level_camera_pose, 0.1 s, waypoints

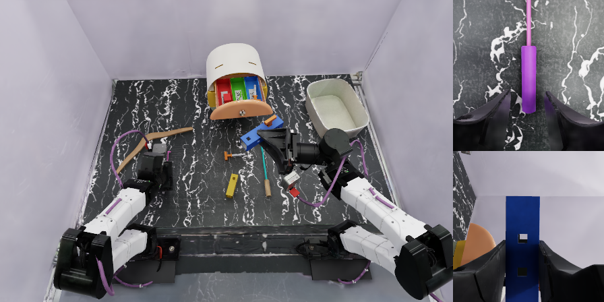R 75 638 408, -100 -3 9, 2 -100 -3, 32. L -254 917 410, -4 78 62, 100 1 4, 39. Camera 951, -2 86 50, 100 3 0
R519660352400497509502400497032 L436729352496578562600501504039

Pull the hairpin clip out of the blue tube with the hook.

R519660352401497510502400498000 L437732355499575566600500502040
